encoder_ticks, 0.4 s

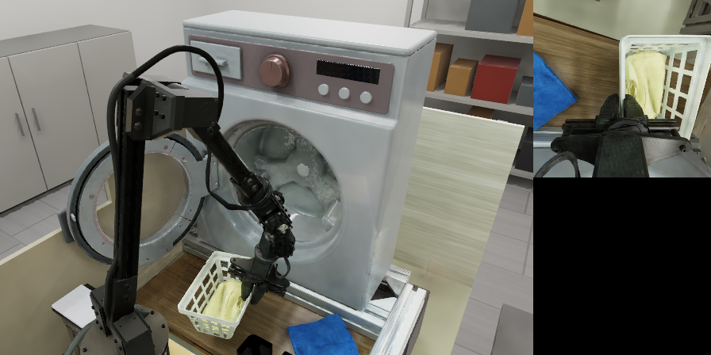R joints -15 13 44 22 42 -50, 218 -21 92, -7 26 -96, -28 92 27, 7. Camera -186 -326 599, 72 49 -50, 56 -83 0
1876,2199,2554,2303,2529,1477,7

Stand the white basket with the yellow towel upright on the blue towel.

1724,2252,2462,2264,2581,1439,0
